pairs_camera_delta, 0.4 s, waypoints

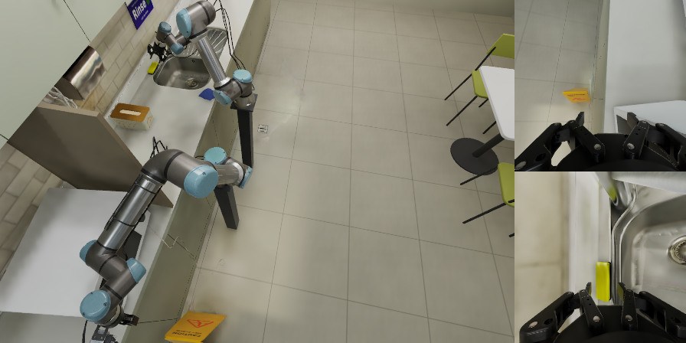R -751 -824 1842, -52 32 79, 83 40 38, 58. L -525 572 956, -19 61 77, -98 -20 -8, 88. Camera 1293, 0 -49 -87

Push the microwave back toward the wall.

R: position x=+0 y=+0 z=+0 rotation rx=+0.0 ry=+0.1 rz=+0.1 grip=-1 | L: position x=-6 y=+1 z=-3 rotation rx=+0.4 ry=+0.3 rz=+0.1
